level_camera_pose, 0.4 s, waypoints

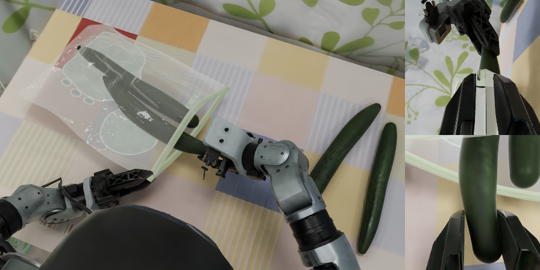R 7 626 199, -70 64 31, 42 2 91, 24. L -97 613 146, 96 -8 28, 12 98 -13, 14. Camera 690, 0 94 35, 100 0 0
R502656300430564531542502591024 L476653287596492528512598487014

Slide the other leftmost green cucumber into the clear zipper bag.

R489656307429564528538501593000 L476653287596492528512598487000
